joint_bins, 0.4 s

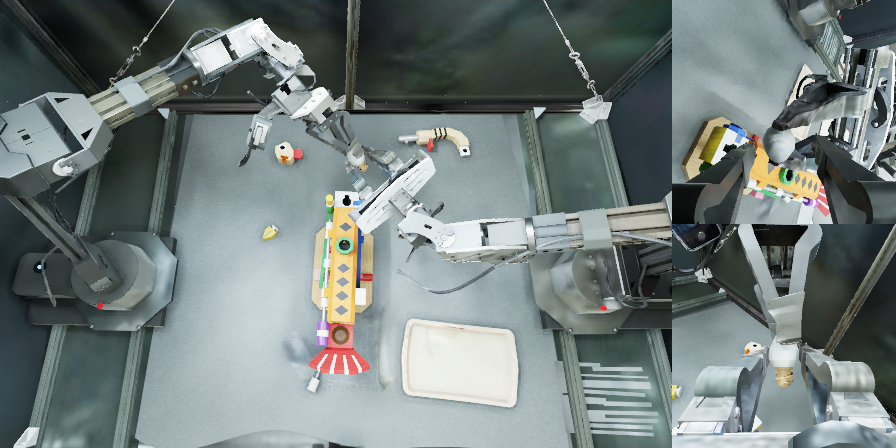R joints -1 4 23 -84 50 -86, 167 -2 241, 76 54 -35, 63 -74 22, 25. L joints 41 14 -6 -53 77 -165, 177 10 253, -51 -61 -61, -56 -30 77, 42. Camera -146 29 828, 32 1 -95, 1 -100 0

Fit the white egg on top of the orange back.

128 128 128 128 128 128 0 127 128 129 128 126 128 183
